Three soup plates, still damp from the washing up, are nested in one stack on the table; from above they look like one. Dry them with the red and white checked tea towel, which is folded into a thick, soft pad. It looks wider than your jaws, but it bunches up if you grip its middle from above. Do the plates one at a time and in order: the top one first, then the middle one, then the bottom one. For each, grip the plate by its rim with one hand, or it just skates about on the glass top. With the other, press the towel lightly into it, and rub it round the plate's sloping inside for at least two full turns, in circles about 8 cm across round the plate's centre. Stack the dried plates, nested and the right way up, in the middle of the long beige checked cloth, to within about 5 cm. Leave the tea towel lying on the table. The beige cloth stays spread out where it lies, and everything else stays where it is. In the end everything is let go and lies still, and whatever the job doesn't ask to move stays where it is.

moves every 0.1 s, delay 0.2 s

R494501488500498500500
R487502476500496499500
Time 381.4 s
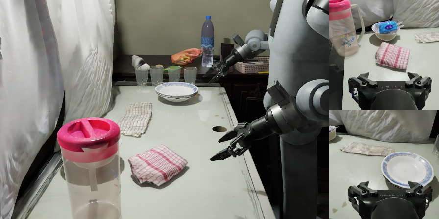C523 R545610611421560484482502598102e687569595 L533611447426562527535502593102e678560430

R483501467500495499500e493502522
R482500466501495500500e491501525
R484502463501494499500
R489501476500496500500
R488500477500496500500
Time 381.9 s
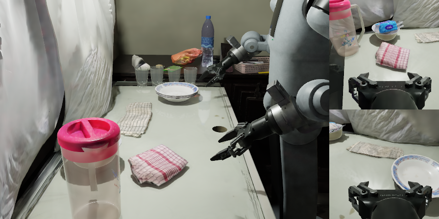C523 R538612597424561480475501597102e683570601 L533611447426562527535502593102e678560430

R486502473501496499500e485506522
R483500465500495500500e481499540
R490501476500496500500
R491502476500496499500
R487503471500496499500
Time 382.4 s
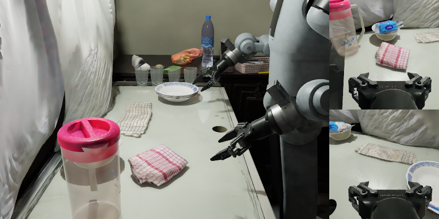C523 R531612584425562475470502595102e673572616 L533611447426562527535502593102e678560430

R486504465501494499500
R492503477501496499500e470491538
R492503478501496499500e468495532
R488503471501495499500
R485503466501494500500
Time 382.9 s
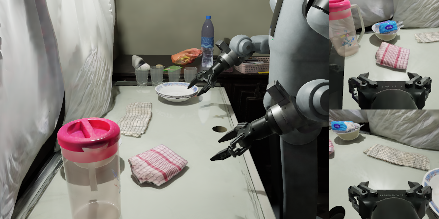C523 R525613572427563471465502594102e660570631 L533611447426562527535502593102e678560430

R490502478501496500500
R491503478501497499500e462499519
R488504472501496499500e451500519
R486503467501494500500
R490502480501496500500
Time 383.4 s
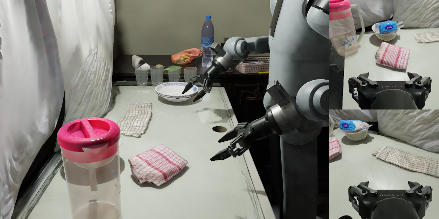C523 R519614558430564467458501591102e640572641 L533611447426562527535502593102e678560430

R491502478501497500500e464501506
R489503471501496499500e452502505
R487503466501494499500
R490502479501496500500
R491502478501497500500
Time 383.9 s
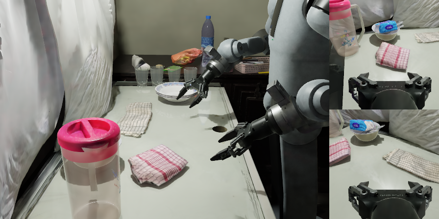C523 R514615544434565463451501587102e619574643 L533611447426562527535502593102e678560430

R490504471501496499500e458501495
R488503465500494499500
R490502479501496500500
R492503479501497500500e470499493
R491504471501496499500e462498489
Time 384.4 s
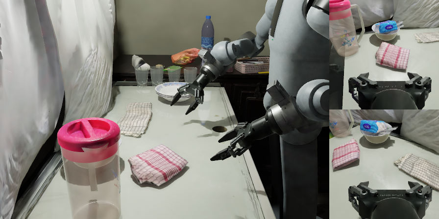C523 R509616531437566459445500584102e601576639 L533611447426562527535502593102e678560430

R489503465501494499500
R492502478501496500500
R493503478501496500500
R493505470501495499500e466495486
R491503465501494499500e461494482
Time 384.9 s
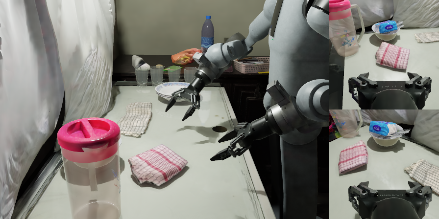C523 R506618517441567455439500579102e586576633 L533611447426562527535502593102e678560430

R493502479501496500500
R494503478501497500500
R495506470501495499500e471494481
R494504463500494499500e465490478
R493503480501497500500
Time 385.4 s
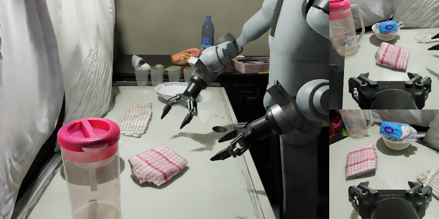C523 R503620500447568450432501573102e571575624 L533611447426562527535502593102e678560430

R495504478501497499500
R495505470501496499500e473491478
R494504463501495499500e469487474
R495503479502496500500
R495504479501497500500
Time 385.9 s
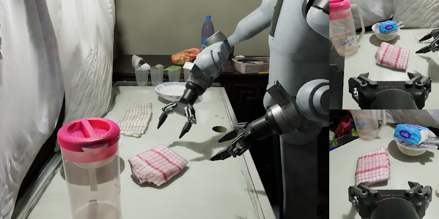C523 R500621487451570447427501569102e559571614 L533611447426562527535502593102e678560430

R495505471501496500500e477488477
R495505464501495499500e472483471
R494503479501497500500
R494504481501497500500
R495506477501497499500e482484479
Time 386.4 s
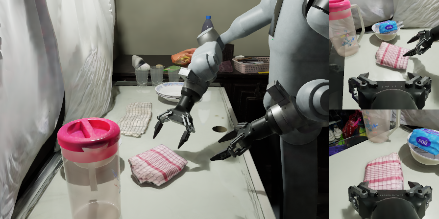C523 R498622474455570445423501564102e549566603 L533611447426562527535502593102e678560430

R495505476501497500500e480480478
R495503488
R496507493
R496510492e490486490
R497510492e488483489
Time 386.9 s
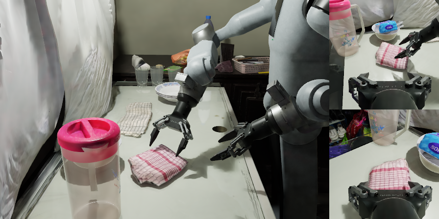C523 R497625465458571444420501561102e543560595 L533611447426562527535502593102e678560430

R496507495501499501500
R497507497
R498507498
R498507498e495491495
R499507498e494490495
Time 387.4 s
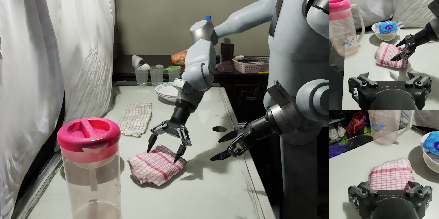C523 R495628462458571444420501560102e540557592 L533611447426562527535502593102e678560430

R497505499
R498505499
R500504499
R500502499
R501502499
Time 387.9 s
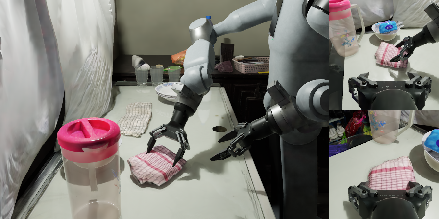C523 R495631462458571444420501560102e539555590 L533611447426562527535502593102e678560430

hold
hold
hold
hold
hold
hold
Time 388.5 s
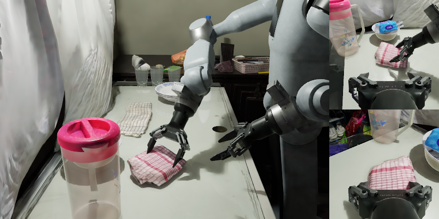C523 R495631461458571444420501560102e539555590 L533611447426562527535502593102e678560430

hold
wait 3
R496506498
R493513496
R493515497
R495514498
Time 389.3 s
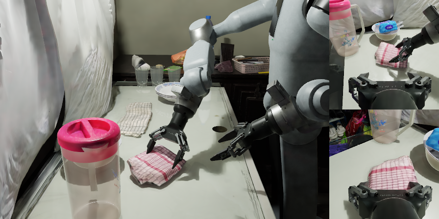C523 R493634460458571443420501560102e539556588 L533611447426562527535502593102e678560430

R498510499501500499460
R500506501501500499460
R501503502501500499460
R502506504501500499460
R503506505505500503460
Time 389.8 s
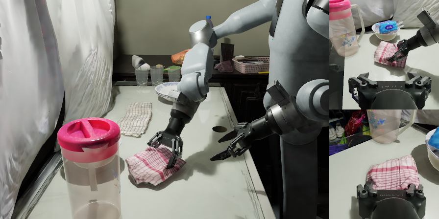C523 R491634458458570442420501560074e539557585 L533611447426562527535502593102e678560430

R504505506508500506460
R505505506510499508460
R504506507511499510460
R505508508511500509460
R505508507511500508460
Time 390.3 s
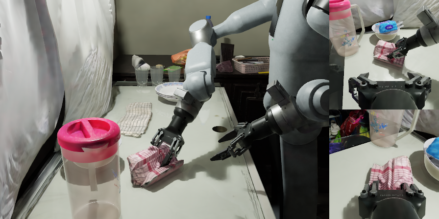C523 R491632457448568449421484560048e539557583 L533611447426562527535502593102e678560430

R505507506504500500460
R507507504496501491490e500499509
R503504506494500489490e494487513
R502501505494499489490
R500496505493500489490
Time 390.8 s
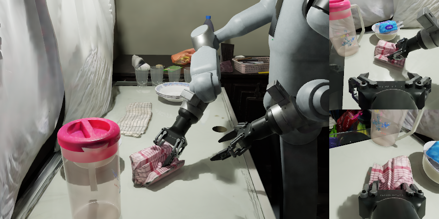C523 R492632458449570450421484559048e540560583 L533611447426562527535502593102e678560430

R498491504492501489490
R495492504495501494490e497491509
R494495503e496492503
R498498502
R499499501
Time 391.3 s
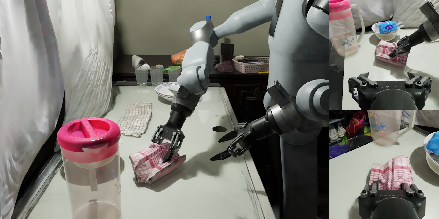C523 R493630459459571443420501559048e540557588 L533611447426562527535502593102e678560430

R498499501
R499499501
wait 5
R500507500496500495490
R500512499492500490490
R496512504495502493490
R497508503494501492490
R501506500491500488490e501500506
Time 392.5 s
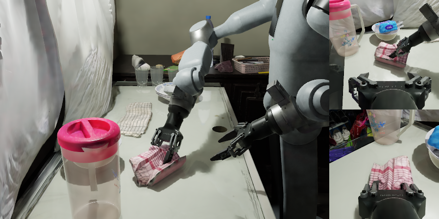C523 R493632459467570437420515558047e540558590 L533611447426562527535502593102e678560430

R496505505491501487490e502500507
R497506506492501487490
R498506506501501498490
R500507506509501509490
R506503502511499511490
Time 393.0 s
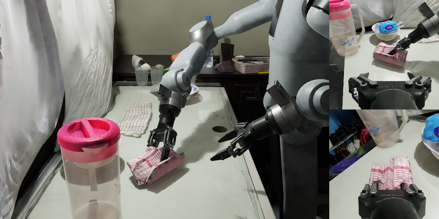C523 R490631459475566429424533557047e541558592 L533611447426562527535502593102e678560430

R508498499511499511490
R505494497511499513490
R506492495510498513490
R506496496505498507490e495491492
R505499496e497494497
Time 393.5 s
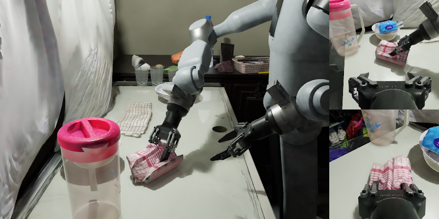C523 R491630460459571443421502561047e539555589 L533611447426562527535502593102e678560430

hold
hold
R501501499
R501501499
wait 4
R500500500500500500533
R500500500500500500533
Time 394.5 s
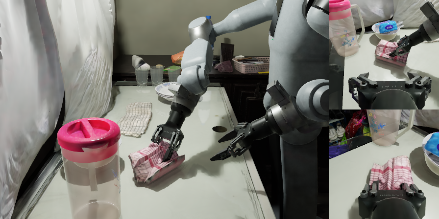C523 R492630459459571443420501560047e538554588 L533611447426562527535502593102e678560430

R500500500500500500529
R500500500500500500511
hold
hold
hold
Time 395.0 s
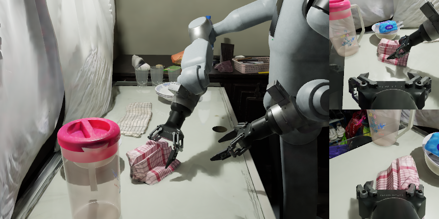C523 R492630459459571443420501560079e538554587 L533611447426562527535502593102e678560430

hold
hold
hold
hold
hold
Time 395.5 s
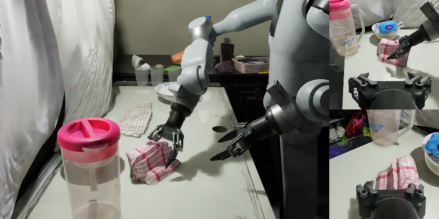C523 R492630459459571443420501560079e538553588 L533611447426562527535502593102e678560430

R504494505
R508487510
R510482514
R511480514
R509483511500500500522
R507487508500500500522e496484509
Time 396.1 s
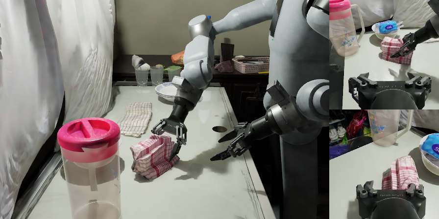C523 R496624464458571444420501560079e538551592 L533611447426562527535502593102e678560430

R503493505500500500515e496487504
R500498503
R500501502
hold
hold
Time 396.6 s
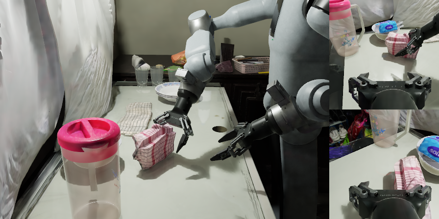C523 R498621466459571443420501560101e537547597 L533611447426562527535502593102e678559430

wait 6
R507492510498496500500 L498499507497505505478
R514484520497492501500 L497497515495511510478
R515484528497491502500 L499500516495511509485e502487490
R519487528496490501500 L499501511496509507500e500489489
R520490530496490501500 L499501511496508507500
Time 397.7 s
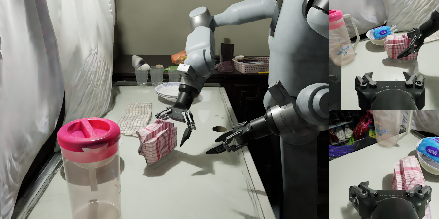C523 R502616473463569437414502552101e539543606 L532610451423555532545512588081e678558429

R511494519498494501500e507483523 L500502506497505504500
R512498519498494501500e509485521 L500501507498505504500
R518497524497491501500 L499500509497507506500
R519500532497491501500 L499501511496508507500
R512499520498494501500 L499501507497505504500
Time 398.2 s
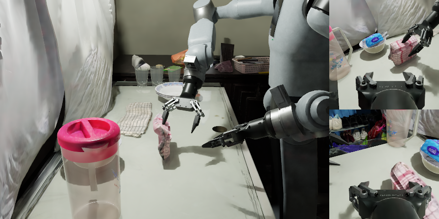C523 R511614486473565429407503537101e545536621 L532610456421548539554523581081e678556426

R513500521498495500500 L499500507498505504500
R518498524496491501500 L498499510497507507500
R519501532497491501500e527498530 L498500511496508507500
R511500521498495500500e519502519 L498501506498505504500e496500493
R511499519497495500500 L498500506498505505500
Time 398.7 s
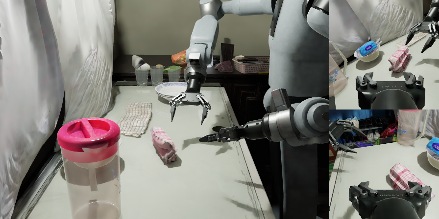C523 R520613499483560422403502522101e555532634 L531610461421542545560535572081e676556424

R516497523496491502500 L498499509496507507500
R518500532497491501500 L498499511496508507500
R511500521498495500500 L498500507498505504500
R510500520498495501500e519501513 L498501508497506505500
R517499525497491501500e524502516 L498499512495509509500
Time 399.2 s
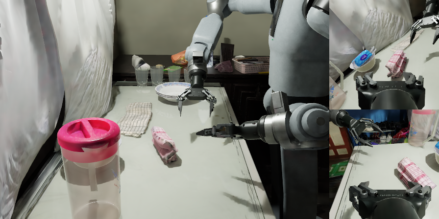C523 R527613511493556418401502510101e565530644 L530609464423537552563544564081e673558421

R511500524498494500500 L498499510496508507500
R506500519498496501500 L497500511496509508500
R509499516498495501500 L496498516494512511500
R505501511 L496499516494512511500
R499500504 L496498516494512512500
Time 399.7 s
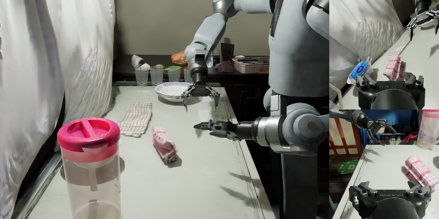C523 R534612521503552415400501497101e573530649 L529609471428529562565560547081e669562418

L496499516494512512500
L496499516494512512500
L496498516494512511500
L495498517494512511500e476507484
L495498517494513512500e474505483
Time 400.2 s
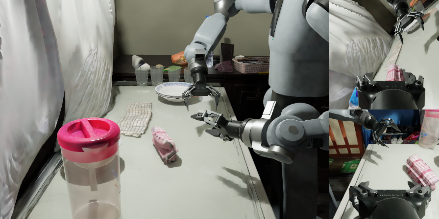C523 R534613522503552415400501497101e574529650 L527608479438522575557578524081e659568414

L497499517494513512500
L496499517494512512500
L495498517494512512500e463482463
L496500517493513511500
L499503517493513511500
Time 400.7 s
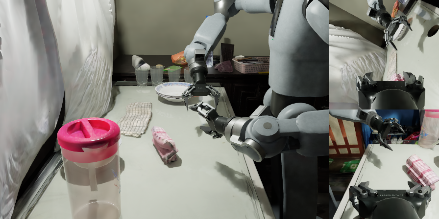C523 R534612522503552415400501497101e574529650 L524607487452519586540592503081e644569404

L498502517494513511500e454475469
L498504516494513511500e455479476
L498503509496507506500
L499504507496506505500
L499503510496508507500e476494493
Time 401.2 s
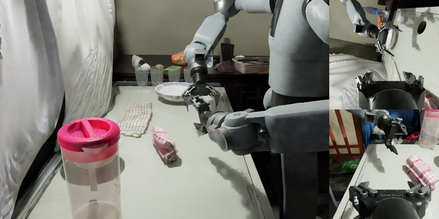C523 R534612522503552415400501497101e574529650 L522607494467521592522597486081e624558389

L497501509497507507500e475491492
L498503504497504504500
L499503504498503503500
L499502504498504504500e483490495
L499501505498504504500e479486493
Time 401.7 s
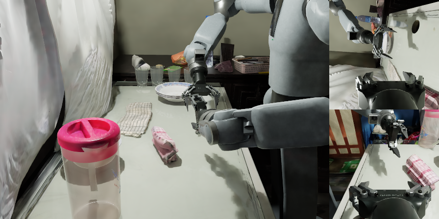C523 R534612522503552415400501497101e574529650 L521609498475524594510597478081e615556386

L498503504497504504500
L499503505498504503500
L499502504499503502500e485491496
L499501501e488487495
L500502498
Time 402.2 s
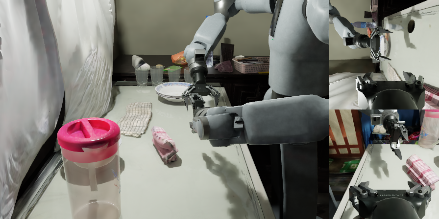C523 R534612522503552415400501497101e574529650 L520609501480524595502597476081e609554385

hold
hold
L495504486500497500470
L491506472500495501470
L488509464500494501479e495469490
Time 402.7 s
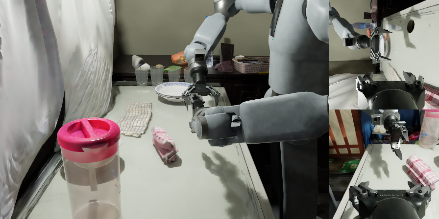C523 R534612522503552415400501497101e574529650 L520609499479524595502597476071e606549383

L487508464501493500495e491467490
L489510464500493499500
L494508477500496499500
L492510478500496500500
L489512473501494501500e497492499
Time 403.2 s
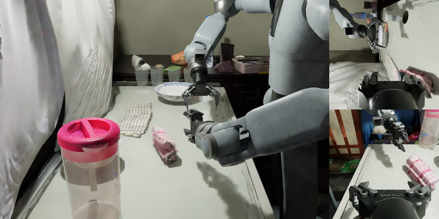C523 R534612522503552415400501497101e574529650 L514613483469523592504597477051e605538380

L488517468500492500500e497493499
L492512478500495499500
L494513486501496500500
L493516490501496501500
L494518490500495500500e500511503
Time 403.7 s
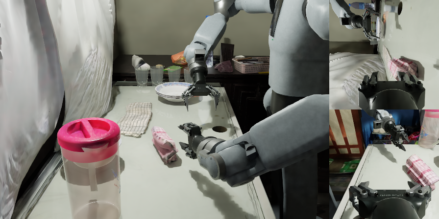C523 R534612522503552415400501497101e574529650 L510618472460521589505598479051e605538380

L494513491500496500500e498506502
L496511493500498500500
L496506496
L498506498501498500500
L498506499
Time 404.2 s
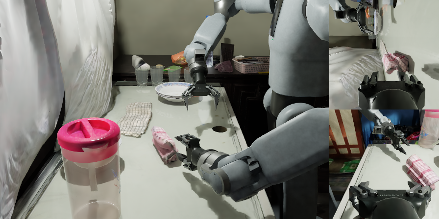C523 R534612522503552415400501497101e574529650 L508625468456521587506598479051e606543381

L499507499e495501500
L498505498e494498500
L497505497500499500500
L498506498
L499505500500498500500
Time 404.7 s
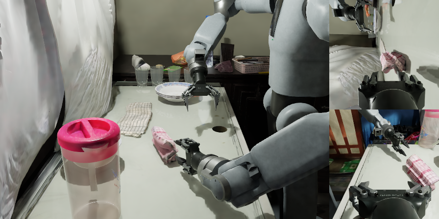C523 R534612522503552415400501497101e574529650 L507628467454520587506598480051e605545382

L499502500
hold
hold
hold
L496499506497502507500
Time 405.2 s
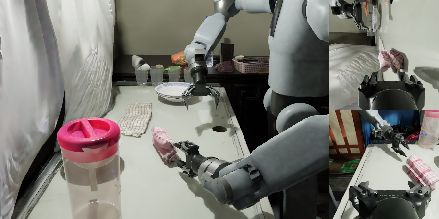C523 R534612522503552415400501497101e574529650 L507629467453520586507598480051e605547382

L493499511493503513500
L490497513495503513500
L491498515496503510500
L490501514498500505500
L491502515
L493501517
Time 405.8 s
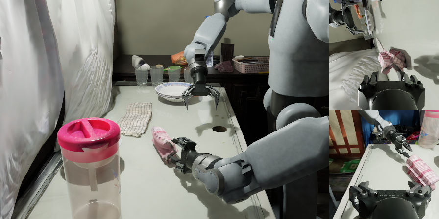C523 R534612522503552415400501497101e574529650 L502630473453520586488595471051e605551384

L493501516
L496501511
L497501509
L497501508
L497500508
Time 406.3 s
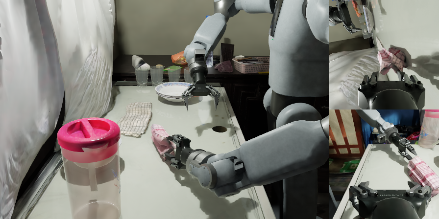C523 R534612522503552415400501497101e574529650 L499630479452520586488595471051e604557387

L497500507
L498500505
L500502503500501500460
L500503501500501500460
L499504499500500500462
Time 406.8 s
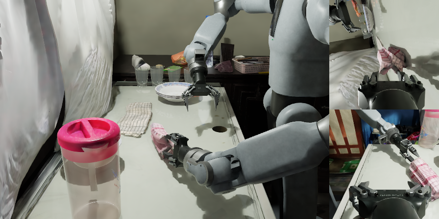C523 R534612522503552415400501497101e574529650 L498631482453520586488595472039e604559388

L499505499500500500480
L499501500500500500494
L499499499e497495498
hold
hold
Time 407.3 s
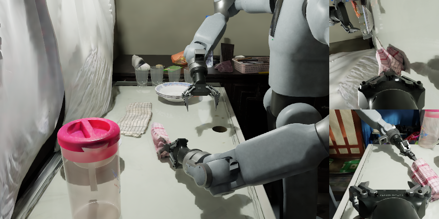C523 R534612522503552415400501497101e574529650 L497632482453520586488595472000e603560388

hold
hold
hold
hold
hold
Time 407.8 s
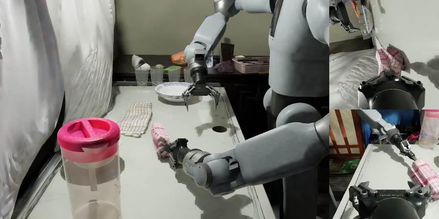C523 R534612522503552415400501497101e574529650 L497632482453520586488595472000e603559388

hold
hold
hold
hold
hold
